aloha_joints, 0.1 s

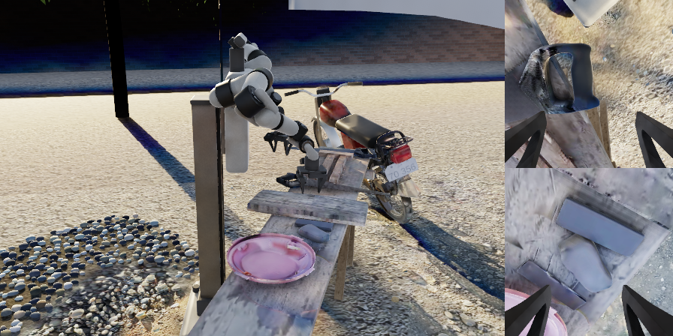R joints -24 89 -57 -145 -23 38 -57, 323 -233 164, 0 0 -100, 98 17 0, 60. L joints -31 106 -79 -147 -47 6 -45, 221 253 162, 0 -1 -100, -77 64 0, 75. Torso joints 709. Base. Camera 146 -1853 845, -3 94 -34, 100 3 0
[-0.537, 1.857, -1.376, -2.558, -0.824, 0.112, -0.790, 0.84, -0.421, 1.545, -1.001, -2.533, -0.405, 0.665, -0.990, 0.67, 0.709, 0.000, 0.000, 0.000]

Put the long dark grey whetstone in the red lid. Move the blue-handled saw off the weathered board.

[-0.537, 1.857, -1.376, -2.558, -0.824, 0.113, -0.790, 0.84, -0.421, 1.545, -1.001, -2.533, -0.405, 0.665, -0.991, 0.67, 0.709, 0.010, 0.001, 0.013]
